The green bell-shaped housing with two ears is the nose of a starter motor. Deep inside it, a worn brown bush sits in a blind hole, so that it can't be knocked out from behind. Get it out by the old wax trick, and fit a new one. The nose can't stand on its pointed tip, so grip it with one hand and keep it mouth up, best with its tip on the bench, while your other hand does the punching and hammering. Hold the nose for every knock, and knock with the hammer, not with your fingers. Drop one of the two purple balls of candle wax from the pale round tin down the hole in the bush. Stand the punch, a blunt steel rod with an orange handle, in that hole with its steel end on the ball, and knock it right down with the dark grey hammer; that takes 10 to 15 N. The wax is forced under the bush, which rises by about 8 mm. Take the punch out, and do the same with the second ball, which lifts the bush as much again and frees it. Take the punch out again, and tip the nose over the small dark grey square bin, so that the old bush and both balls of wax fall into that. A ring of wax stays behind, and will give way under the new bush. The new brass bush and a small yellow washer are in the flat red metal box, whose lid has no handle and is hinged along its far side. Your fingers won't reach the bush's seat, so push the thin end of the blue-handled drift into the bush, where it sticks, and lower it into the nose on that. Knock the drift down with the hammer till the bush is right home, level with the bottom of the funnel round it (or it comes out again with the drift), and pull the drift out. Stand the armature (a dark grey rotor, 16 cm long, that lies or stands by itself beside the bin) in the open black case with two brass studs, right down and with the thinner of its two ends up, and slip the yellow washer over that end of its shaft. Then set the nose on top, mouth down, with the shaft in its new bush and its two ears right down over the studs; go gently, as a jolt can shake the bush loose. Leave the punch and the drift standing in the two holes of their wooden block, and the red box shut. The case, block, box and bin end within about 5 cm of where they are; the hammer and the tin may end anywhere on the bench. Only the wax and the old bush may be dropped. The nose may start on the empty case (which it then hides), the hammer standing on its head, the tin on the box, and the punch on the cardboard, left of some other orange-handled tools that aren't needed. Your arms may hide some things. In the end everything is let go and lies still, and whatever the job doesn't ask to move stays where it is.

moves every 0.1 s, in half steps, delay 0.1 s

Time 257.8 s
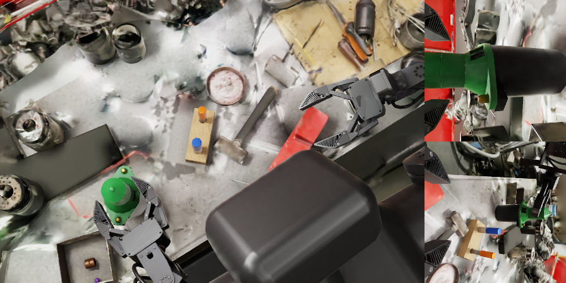C577 R547766314418547469464500593079e636671305 L447762281447538576418501442085e437704164

L498446499
L496430498
L493430496
L488422493
L481416490
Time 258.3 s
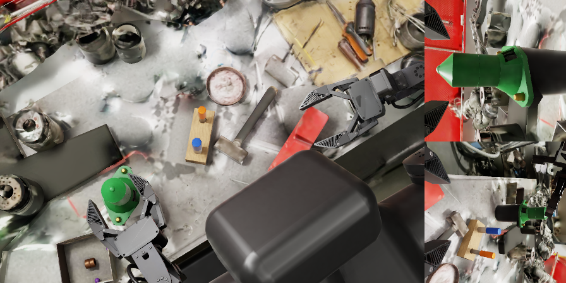C577 R547766314418547469464500593079e636671305 L446746280447539575419501442085e431699164

L488448493
L495482497
hold
hold
hold
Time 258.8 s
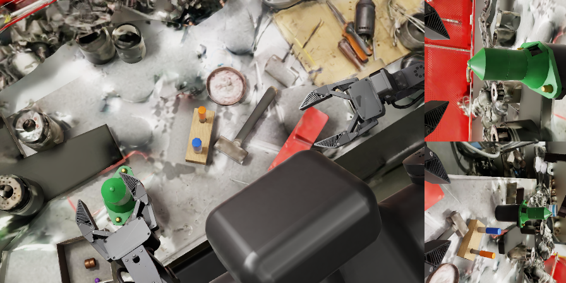C577 R547766314418547469464500593079e636671305 L445739280447538576418501442085e426694165

hold
hold
hold
hold
hold
hold
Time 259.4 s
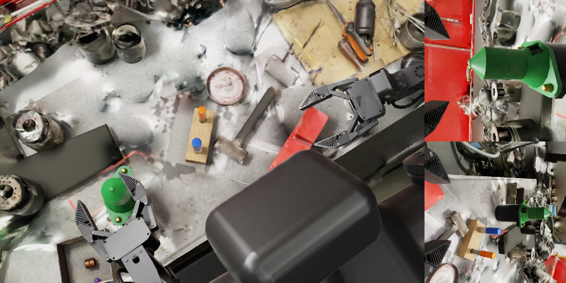C577 R547766314418547469464500593079e636671305 L444739279447538576418501442085e426694164

hold
hold
hold
hold
hold
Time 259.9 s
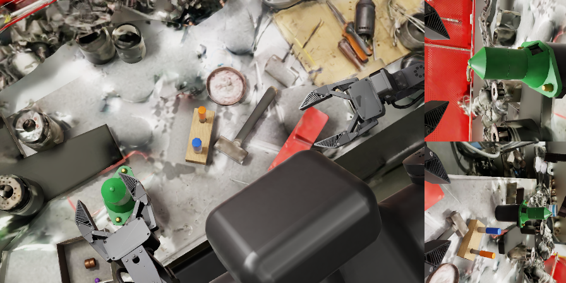C577 R547766314418547469464500593079e636671305 L444739279447538576418501442085e426694164

hold
hold
hold
hold
hold
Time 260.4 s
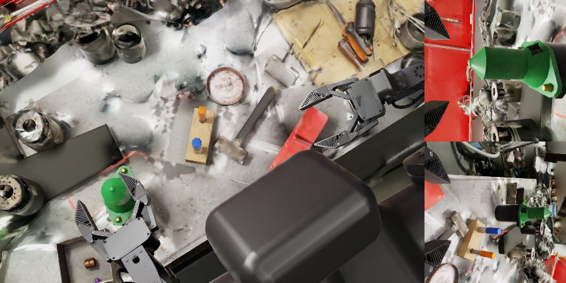C577 R547766314418547469464500593079e636671305 L444739279447538576418501442085e426694164

done
